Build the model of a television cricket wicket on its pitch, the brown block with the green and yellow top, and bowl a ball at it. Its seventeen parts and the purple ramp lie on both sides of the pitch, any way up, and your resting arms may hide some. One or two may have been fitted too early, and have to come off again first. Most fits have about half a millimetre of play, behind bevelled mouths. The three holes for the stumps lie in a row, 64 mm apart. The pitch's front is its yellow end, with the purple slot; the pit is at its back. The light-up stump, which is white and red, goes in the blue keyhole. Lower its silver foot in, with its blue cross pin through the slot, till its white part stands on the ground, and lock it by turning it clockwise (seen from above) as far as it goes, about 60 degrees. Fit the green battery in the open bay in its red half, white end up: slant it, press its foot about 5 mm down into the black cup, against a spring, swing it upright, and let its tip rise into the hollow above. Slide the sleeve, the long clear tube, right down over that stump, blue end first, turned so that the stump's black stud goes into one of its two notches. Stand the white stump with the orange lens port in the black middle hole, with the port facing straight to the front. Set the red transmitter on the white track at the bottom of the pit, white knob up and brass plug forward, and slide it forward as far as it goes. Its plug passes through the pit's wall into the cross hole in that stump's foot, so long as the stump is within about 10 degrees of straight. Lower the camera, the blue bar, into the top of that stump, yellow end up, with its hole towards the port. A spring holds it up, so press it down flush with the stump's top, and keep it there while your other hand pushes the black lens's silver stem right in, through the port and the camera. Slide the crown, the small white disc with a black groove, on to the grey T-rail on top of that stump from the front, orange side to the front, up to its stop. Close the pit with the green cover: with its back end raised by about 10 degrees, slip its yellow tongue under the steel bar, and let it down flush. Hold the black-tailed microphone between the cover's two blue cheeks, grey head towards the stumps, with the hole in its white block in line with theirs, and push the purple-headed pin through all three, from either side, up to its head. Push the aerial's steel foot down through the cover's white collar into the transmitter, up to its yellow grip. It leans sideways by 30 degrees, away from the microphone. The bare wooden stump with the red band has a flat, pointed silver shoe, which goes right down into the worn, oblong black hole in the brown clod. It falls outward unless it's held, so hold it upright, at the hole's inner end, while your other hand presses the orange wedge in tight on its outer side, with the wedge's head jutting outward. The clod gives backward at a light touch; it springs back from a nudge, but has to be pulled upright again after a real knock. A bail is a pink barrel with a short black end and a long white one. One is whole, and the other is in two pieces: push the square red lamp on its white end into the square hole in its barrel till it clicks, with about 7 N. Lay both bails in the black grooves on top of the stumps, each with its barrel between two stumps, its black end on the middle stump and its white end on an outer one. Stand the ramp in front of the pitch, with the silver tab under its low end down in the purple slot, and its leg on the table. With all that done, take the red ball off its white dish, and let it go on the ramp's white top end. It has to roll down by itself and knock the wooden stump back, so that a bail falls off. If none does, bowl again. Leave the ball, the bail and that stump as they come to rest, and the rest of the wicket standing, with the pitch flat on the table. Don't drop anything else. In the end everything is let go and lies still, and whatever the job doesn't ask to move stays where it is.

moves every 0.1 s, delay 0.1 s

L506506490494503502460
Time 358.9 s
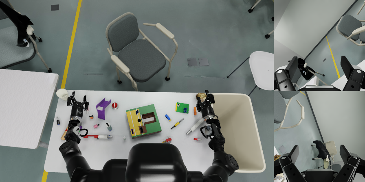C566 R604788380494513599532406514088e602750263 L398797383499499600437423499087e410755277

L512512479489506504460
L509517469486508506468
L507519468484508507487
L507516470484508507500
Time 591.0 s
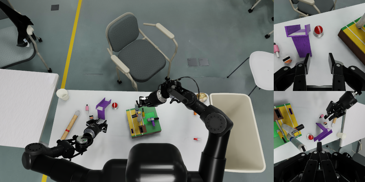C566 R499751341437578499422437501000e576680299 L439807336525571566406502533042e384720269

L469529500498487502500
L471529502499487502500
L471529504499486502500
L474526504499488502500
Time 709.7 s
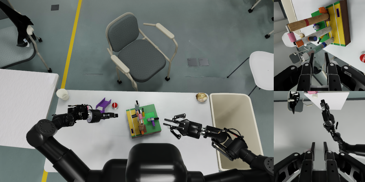C566 R531737315406515531470507405021e627700254 L463780336575562521565425487024e397692288

L473513500508497502500e482512483
L466518498508496503500e479515479
L478512498504496502500
L480514499503495503500
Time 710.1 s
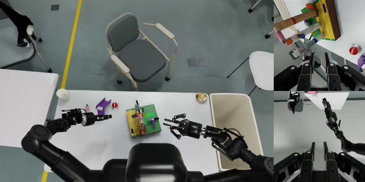C566 R531737315406515531470507405021e627700254 L454785336572562529568429482024e393696284

L476518502506495505500
L469524500505494506500
L481514500503496503500e492509491
L482515502502495504500e493509492
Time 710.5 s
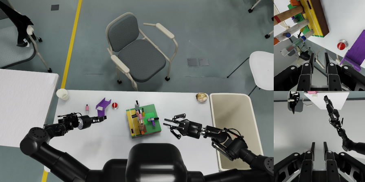C566 R531737315406515531470507405021e627700254 L445791337566564538574435481024e391698282

L475521505502493507500
L471526505502493508500
L483515503501496505500
L484516502500496506500
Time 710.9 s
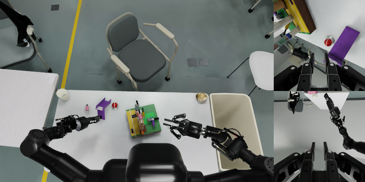C566 R531737315406515531470507405021e627700254 L436799339557568546581443485024e389702281

L479519508501495508500
L474525509501493509500
L485516505501496505500
L486516504499497505500
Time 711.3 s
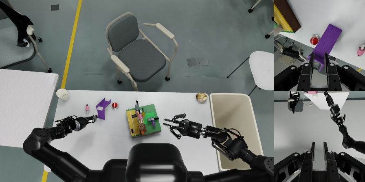C566 R531737315406515531470507405021e627700254 L427806342546573551587452491024e390704283

L479520510499495508500
L476524512500495510500
L487515506500497505500
L487515506499497506500e503510504
